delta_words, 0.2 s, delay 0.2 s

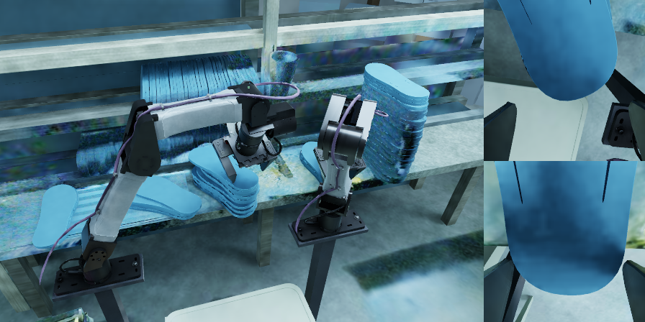R 304 741 876, -11 93 36, 96 0 28, 85. L 13 604 740, -15 87 48, 89 -9 44, 86. Camera 780, 0 61 79, 100 0 0

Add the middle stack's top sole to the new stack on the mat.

R right 3 up 17 near 10 tipaway 0 open 2 L right 10 down 28 near 4 tipnear 7 ccw 1 open 1
